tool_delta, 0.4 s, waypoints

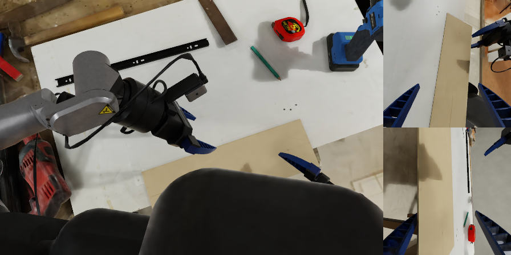R 234 816 74, -68 38 63, -13 -91 40, 96. L 19 713 140, 67 73 -13, 41 -51 -76, 102. Camera 868, 0 98 21, 100 0 0

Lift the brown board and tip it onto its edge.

R505513496500500500453 L500500500500500500500
